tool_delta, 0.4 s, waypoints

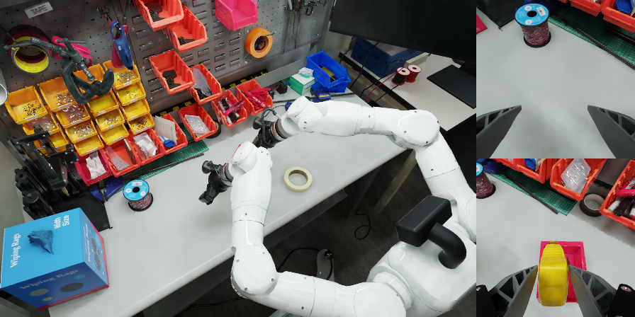R 68 947 787, -54 81 23, 40 0 92, 38. L -101 987 625, -52 83 20, 37 0 93, 81. Camera 1125, 1 79 61, 100 -1 0

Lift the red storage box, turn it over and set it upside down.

R475472480513503529462 L498501500
